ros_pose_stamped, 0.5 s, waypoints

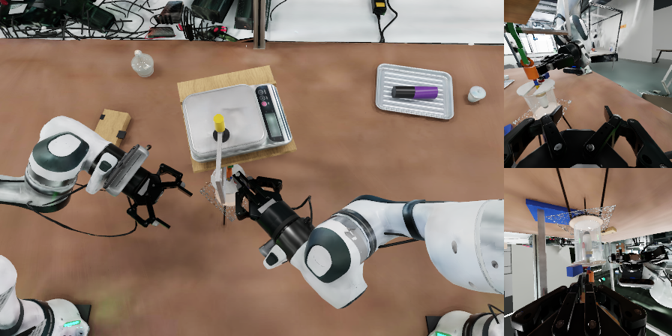R 327 46 261, 75 64 -16, -65 76 4, 9. L 260 184 203, -45 -83 -34, -88 48 0, 88. Camera 3 0 1023, 42 2 -91, 3 -100 -1
right_pose: {position: {x: 0.3268, y: 0.0458, z: 0.2608}, orientation: {x: -0.251, y: 0.720, z: 0.237, w: 0.602}}
right_gripper: {position: 0.0093}
left_pose: {position: {x: 0.2599, y: 0.1844, z: 0.2033}, orientation: {x: 0.419, y: -0.704, z: 0.294, w: 0.492}}
left_gripper: {position: 0.0880}

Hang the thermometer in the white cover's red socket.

right_pose: {position: {x: 0.3269, y: 0.0468, z: 0.2589}, orientation: {x: -0.261, y: 0.732, z: 0.226, w: 0.588}}
right_gripper: {position: 0.0000}
left_pose: {position: {x: 0.2598, y: 0.1844, z: 0.2035}, orientation: {x: 0.419, y: -0.705, z: 0.293, w: 0.492}}
left_gripper: {position: 0.0875}
